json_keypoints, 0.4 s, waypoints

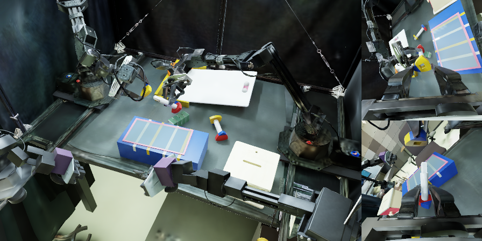R -72 62 139, -95 3 -31, 22 76 -62, 20. L -123 131 218, 40 -61 -68, -82 9 -56, 48. Camera -799 -279 800, 68 27 -68, 37 -93 0
{"right": {"points": [41.8, 59.2, 176.6, -76.6, 47.5, 151.3, -67.7, 77.4, 126.9]}, "left": {"points": [-170.9, 203.7, 299.9, -150.8, 133.5, 198.7, -94.5, 127.7, 237.1]}}

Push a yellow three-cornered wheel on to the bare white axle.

{"right": {"points": [41.0, 59.9, 176.0, -76.2, 54.4, 149.0, -72.3, 69.6, 136.6]}, "left": {"points": [-167.4, 200.0, 296.6, -127.9, 127.9, 208.3, -107.9, 125.9, 222.4]}}
